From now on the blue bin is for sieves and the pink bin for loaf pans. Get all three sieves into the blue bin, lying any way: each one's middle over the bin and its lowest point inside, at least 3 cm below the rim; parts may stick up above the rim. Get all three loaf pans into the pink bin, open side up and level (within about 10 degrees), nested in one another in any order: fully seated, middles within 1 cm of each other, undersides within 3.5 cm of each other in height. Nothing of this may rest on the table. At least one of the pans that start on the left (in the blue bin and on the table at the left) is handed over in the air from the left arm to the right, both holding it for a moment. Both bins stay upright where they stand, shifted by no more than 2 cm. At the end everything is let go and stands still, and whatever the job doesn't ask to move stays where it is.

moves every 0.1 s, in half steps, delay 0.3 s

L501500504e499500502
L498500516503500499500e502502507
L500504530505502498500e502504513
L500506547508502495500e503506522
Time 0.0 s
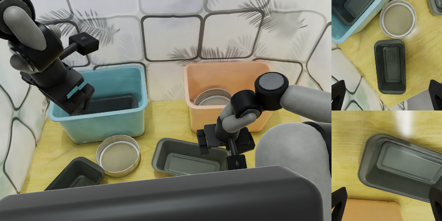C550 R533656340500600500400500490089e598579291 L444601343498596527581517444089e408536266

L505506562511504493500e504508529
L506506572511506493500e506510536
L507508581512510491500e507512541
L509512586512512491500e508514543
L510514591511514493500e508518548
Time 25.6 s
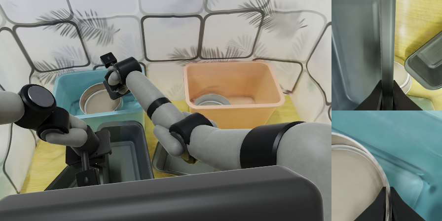C550 R451665413467580551583499555004e510607321 L454647328513599503403513478009e413538275

R485518501509498499496
R488522498508500501496
R495524496
R498518499504502499496
R497512501506500500496
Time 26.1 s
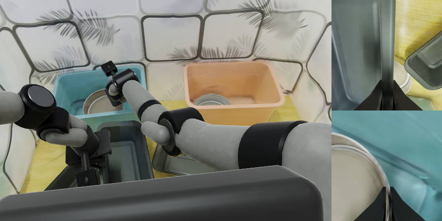C550 R450673415469578554583494556004e504602321 L454647328513599503403513478009e413538275

R492508499
R497510501504500499496
R502512501505502498496
R494514498
R494504500
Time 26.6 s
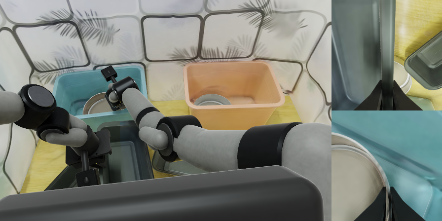C550 R450676415469576556583493556004e503605320 L454647328513599503403513478009e413538275

R494500500
R492498499
hold
hold
hold
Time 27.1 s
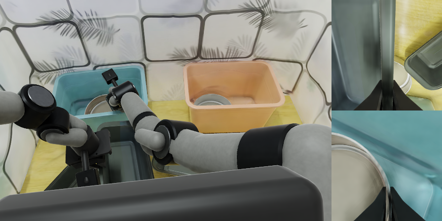C550 R450679414470576557583492555004e501607318 L454647328513599503403513478009e413538275

hold
Re508502503
R500500500503500499521
R500500500503500499521
R503502499501500498517
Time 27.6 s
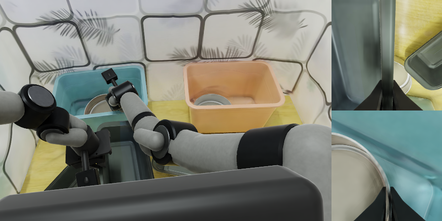C550 R449679414469576558583492555004e501607318 L454647328513599503403513478009e413538275

R509502503
R508504501
hold
hold
R501484498494498500500
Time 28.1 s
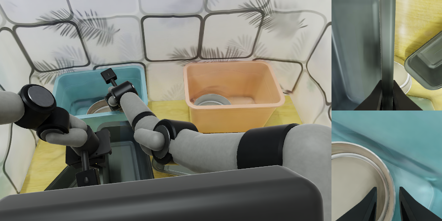C550 R449678414469575558583492555024e501606318 L454647328513599503403513478009e413538275

R501466498489498502500
R502426501490498503500
R509398503494498500500e552528508
R511376510505500498500e555602484
R509382488505502498500e551648470
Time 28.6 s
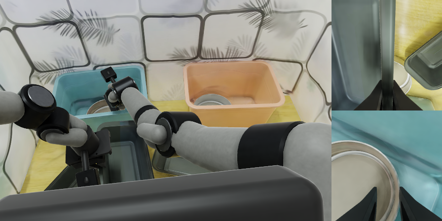C550 R448676412466578552583499556024e503600321 L454647328513599503403513478009e413538275

R522386474502508494500e539666463
R544350501511518493500e538692465
R553342541518522496500e559728479
R533354557525516503500e589768502
R516372531516502504500e622786534
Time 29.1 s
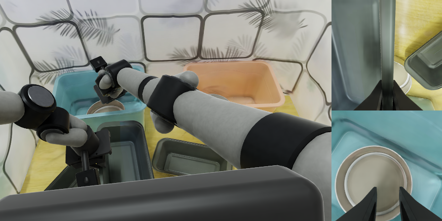C550 R445661406465581547581500559024e501581321 L454647328513599503403513478009e413538275

R512390502505490504500e644782561
R523414477498476499500e677770581
R534446465496466499500e706764600
R552478451492460497500e741758617
R591482444486460491500e751752617
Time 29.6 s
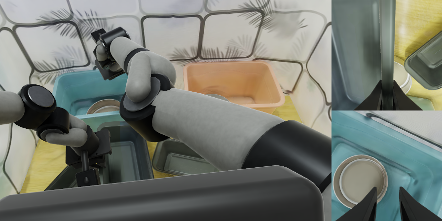C550 R451637411470581551583495556024e496572313 L454647328513599503403513478009e413538275

R608448467491462490500e733756602
R585398501505462498500e691742571
R575380529516468502500e640710542
R585396559520488503500e591676520
R604432572517512500500e557628506
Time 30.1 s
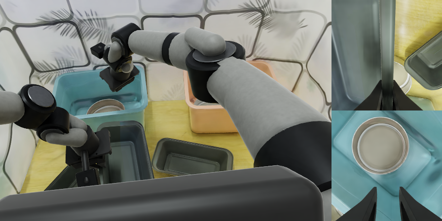C550 R453643394464590525564504577024e520569325 L454647328513599503403513478009e413538275

R594468557509520499500e537576498
R548504509496504499505
R501512473490484498505
R502492482494486498500
R512484496499492497500
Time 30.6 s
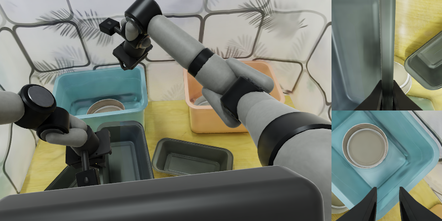C550 R465628401462587530557496582025e536590330 L454647328513599503403513478009e413538275

R506494489496492499500e517464500
R504498489496490499500e515464499
R511494498499494497500
R511492498499494497500
R506500494498494499500
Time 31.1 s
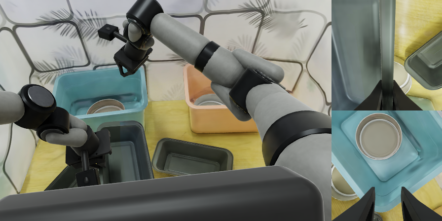C550 R465628396460589521548500588028e540585330 L454647328513599503403513478009e413538275

R501500496
Re503484499
R497500497e500486500
hold
R503498503
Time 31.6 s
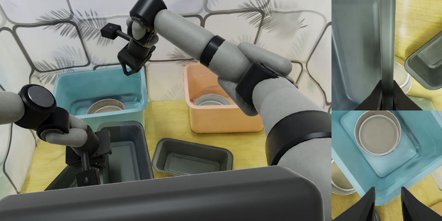C550 R467627396460590520545501589028e542581329 L454647328513599503403513478009e413538275

hold
hold
hold
R501504498e500496500
R509512499497500497500e503494499
R521522501498502495500e507490498
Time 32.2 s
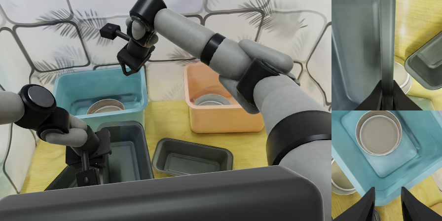C550 R467627396461590520545500589028e542579329 L454647328513599503403513478009e413538275

R534534500495506496500e514488497
R546542502493510495500e521484495
R562546510493516495500e522480493
R572546511493520495500e524476492
R588544515494524494500e527474489
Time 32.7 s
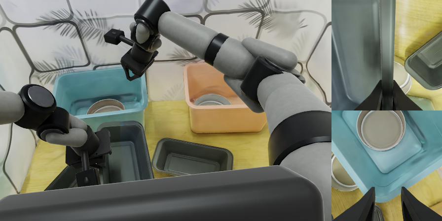C550 R471632394462591516546504588028e544578329 L454647328513599503403513478009e413538275

R601538522496530494500e530474487
R612532526495534496500e531472486
R623526530498540495500e531470484
R635520532502546494500e532470482
R641510534504548495500e533470480
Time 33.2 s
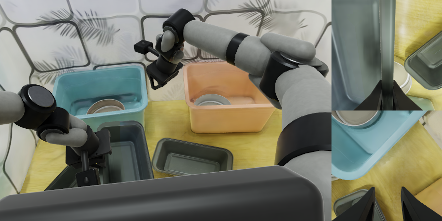C550 R490643396468593516563509577028e550572326 L454647328513599503403513478009e413538275

R647500534504548495500e533472480
R648492532506550494500e531474479
R640486525508548495500e526474480
R631484520508544495500e524478481
R621478518509540493500e521480482
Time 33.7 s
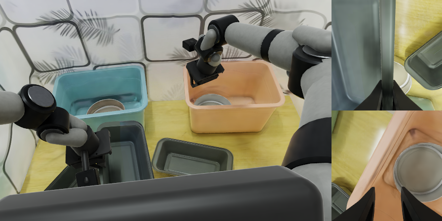C550 R523648403479594526589507546028e558566322 L454647328513599503403513478009e413538275

R602480513508534495500e516484485
R576484506506524496500e512488490
R547488504503514497500e506492494
R522492504503506497500e503496497
R506498502
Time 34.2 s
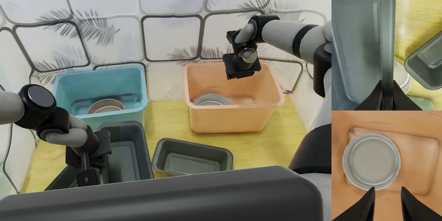C550 R552645406493593536599502514028e563561318 L454647328513599503403513478009e413538275

hold
hold
hold
hold
hold
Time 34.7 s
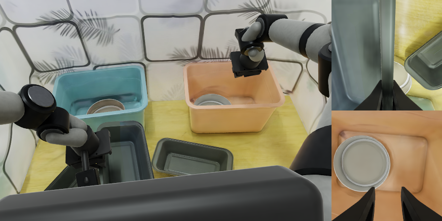C550 R556643407496593538600501510028e564561317 L454647328513599503403513478009e413538275

hold
R501528509502496501500
R500558519506492502500
R495566513504492501500
R483570511503490503500
R484566522507488505500
R490560516505490504500
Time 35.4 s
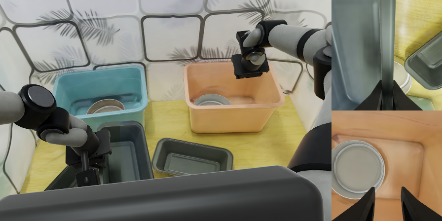C550 R558649409496591541599499511028e563564318 L454647328513599503403513478009e413538275

R487566512503490503505
R484568522507488505505
R482558519506490506500
R483566511502490505500
R485568518505488504500
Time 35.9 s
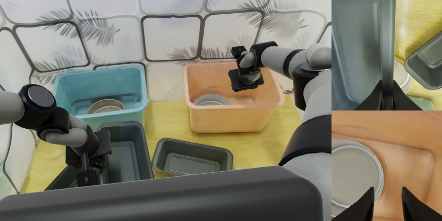C550 R558664414493589545598498520030e560574322 L454647327513599503403513478009e413538275

R481560517505490504500
R476560502501494504500
R479554499
R482548498
R482546491
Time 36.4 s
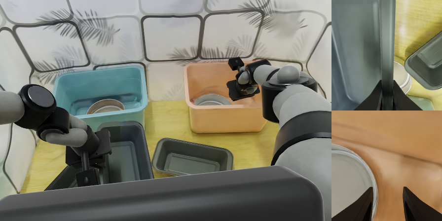C550 R558678418489587549596498527032e551585325 L454647327513599503403513478009e413538275

R486540491
R500536489
R515524488496502499467
R510516489496502501467
R503508492496502501481
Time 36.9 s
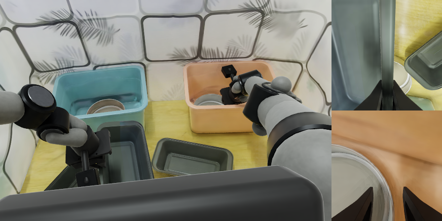C550 R553687419485586550596500529032e547592327 L454647327513599503403513478009e413538275

R498506493
R501508492
R500506494
R500502494
R499496496
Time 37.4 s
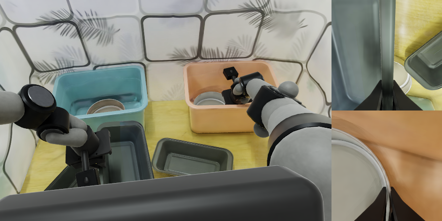C550 R555688418486586549596500528004e549593327 L454647327513599503403513478009e413538275

R503480499
R499468502
R495442509
R488420517505498504496
R491394518508498503496e566430483
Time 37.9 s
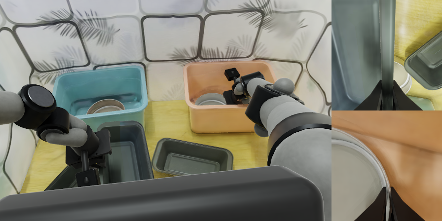C550 R557688416488588546596499527004e548591327 L454647327513599503403513478009e413538275

R512380513
R528380506
R521380507
R505384504
R501386504
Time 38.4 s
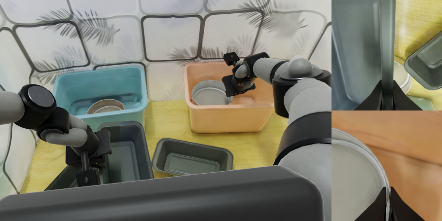C550 R553669417485587547596501529004e556578323 L454647327513599503403513478009e413538275

R489402490501490498496
R478418477499480497496
R461438460496472499496
R453444453496466499496
R450448450497464497496
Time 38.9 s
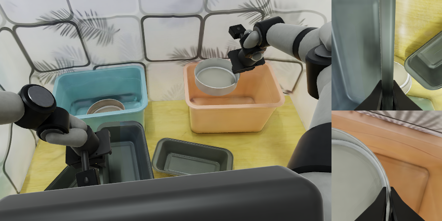C550 R553643416484587547595500532004e562562318 L454647327513599503403513478009e413538275

R452446451497466497496
R450446450496464499496
R452446451496464499496
R452448451497466497496
R450448450497466497496
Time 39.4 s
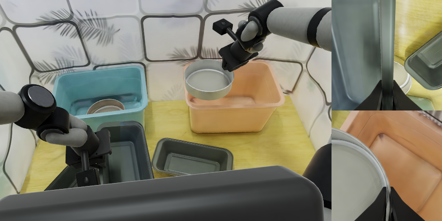C550 R540632404474589537581500558004e565550311 L454647327513599503403513478009e413538275

R469466469498478499496
R493484491500492500496
R506498500
hold
hold
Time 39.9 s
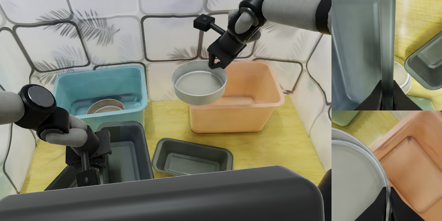C550 R529622393467590528564500577004e565541305 L454647327513599503403513478009e413538275

hold
hold
hold
R493502502e499502504
R473510505501496496496e493510514
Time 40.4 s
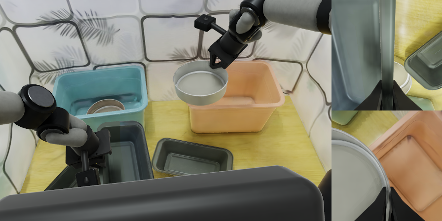C550 R530622393467591527564500577004e565541305 L454647327513599503403513478009e413538275

R443522511501490492496e480522531
R405530517503482491496e468534548
R371538515505478491496e457546559
R355544513505478491496e450560563
R339544510506480494496e442574566
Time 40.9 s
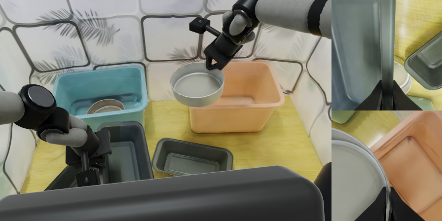C550 R527624394469591527562498578004e565543307 L454647327513599503403513478009e413538275

R325536507511482498496e435584562
R324526504514486503496e432592554
R328512499514492509496e428598546
R341500500512500513496e426602535
R361492501510508514496e423602523
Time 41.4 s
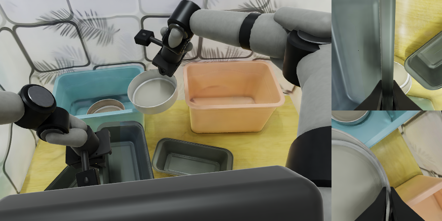C550 R489633400470591530547487587004e551561322 L454647327513599503403513478009e413538275

R386488503505516517496e421598512
R415490505500522519496e427590501
R449498507496528518496e434582493
R476510506491530514496e439574486
R492518504488530510496e444562484
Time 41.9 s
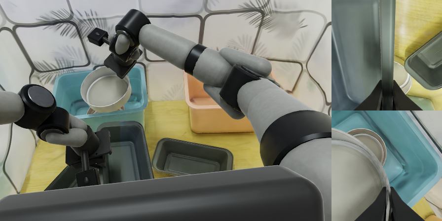C550 R457631403463584541555484582004e533584329 L454647327513599503403513478009e413538275

R500520500486528510496e449550482
R504522495485524507496e457538484
R506520494488518504496e469526487
R502510494493510502496e479514493
Re489504496
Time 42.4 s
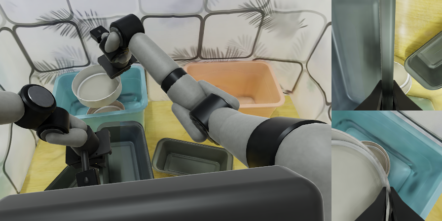C550 R455635405467584543575496566004e521600327 L454647327513599503403513478009e413538275

R500496500
R499494502
R499494502
R499494502
R499492502
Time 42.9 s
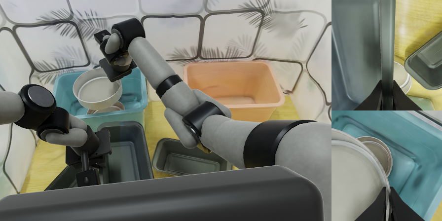C550 R455638404469586540579500562004e517603325 L454647327513599503403513478009e413538275

R500494500
R500496500
R500496500
hold
hold
hold
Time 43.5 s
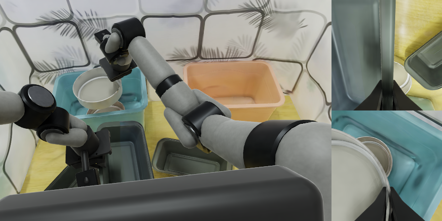C550 R455637404469586540579500561004e517603325 L454647327513599503403513478009e413538275

hold
R495498515508508503496
R488498528515518505496
R481500534520522509496
R478502530520520509496
R488534515510516508496e465536473
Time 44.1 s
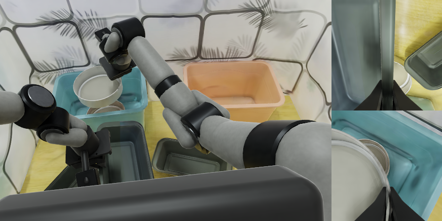C550 R456636406470584545582498558004e516604324 L454647327513599503403513478009e413538275

R496564501497512508496e469540469
R491576488490508511496
R490572492488506510496
R492570497485506507496
R494572500483506507496
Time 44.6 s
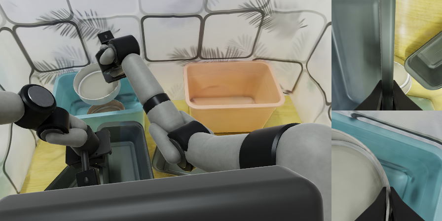C550 R454644411474578557590498544004e509611319 L454647327513599503403513478009e413538275

R492544499489502507496
R490538503496504505496e482488498
R489544507496508505496e477480500
R486556497492508504496
R487538495495504502496
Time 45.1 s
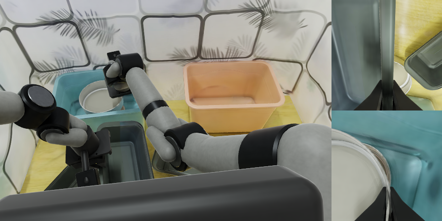C550 R455660409474584547592507539004e507611319 L454647327513599503403513478009e413538275

R488512504502504505496
R487508506506506506496
R493520502504506506496
R501528498501506504496
R500522500
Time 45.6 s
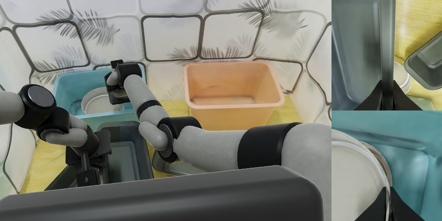C550 R454670410475585547594510531004e503606320 L454647327513599503403513478009e413538275

R498514499501504503496
R493504502
R494502504504502501496
R493506502504502501496
R497506503
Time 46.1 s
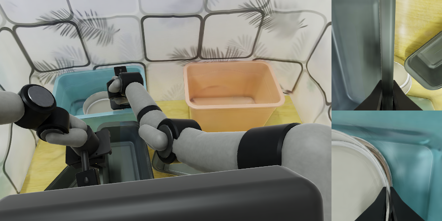C550 R454676409475584547595513527004e503606319 L454647327513599503403513478009e413538275

R497506503501502503496
R497504501
R494498500
R491498501
R494498500
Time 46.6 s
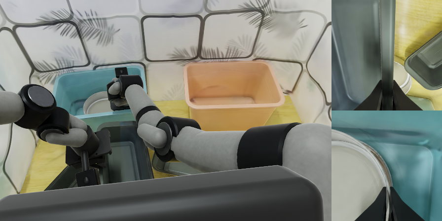C550 R454678410476584549596513525004e502605319 L454647327513599503403513478009e413538275

R494500500
R497500501
hold
hold
hold
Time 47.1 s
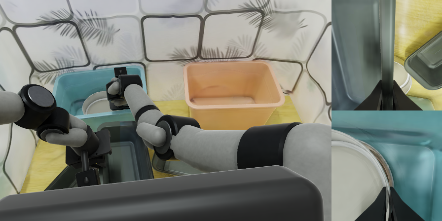C550 R453677409476584549596513525004e502605320 L454647327513599503403513478009e413538275

hold
R500500500502500501521
R500500500502500501521
R506506496499502497517e499496502
R508510495e499490504
